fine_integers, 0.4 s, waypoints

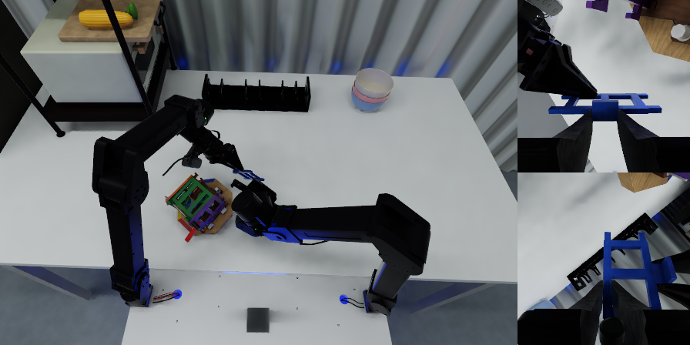R 291 15 122, 91 14 -40, 15 77 62, 9. L 322 69 147, -24 -72 -65, 49 49 -72, 24. Camera -171 4 853, 56 1 -83, 2 -100 1
29096,1470,12173,5891,19394,5769,872,32194,6858,14733,-9010,-27075,13033,2390

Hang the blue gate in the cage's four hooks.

29097,1481,12198,5897,19396,5764,2156,32197,6859,14721,-9025,-27084,13021,0
